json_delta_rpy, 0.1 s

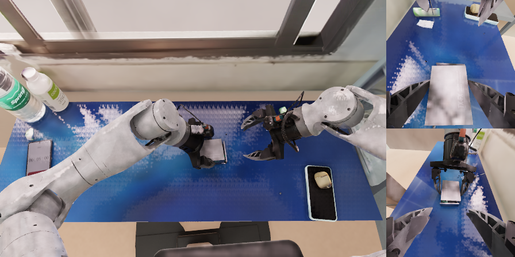R 327 -144 101, -1 71 -70, 100 1 0, 78. L 327 -43 29, -9 -57 -82, -99 -1 12, 75. Camera 99 26 794, 37 -2 -93, -6 -100 0

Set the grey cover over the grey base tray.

{"right": {"grip": 1.00}, "left": {"position": {"x": -1.6, "y": 0.0, "z": -0.8}, "grip": 0.77}}
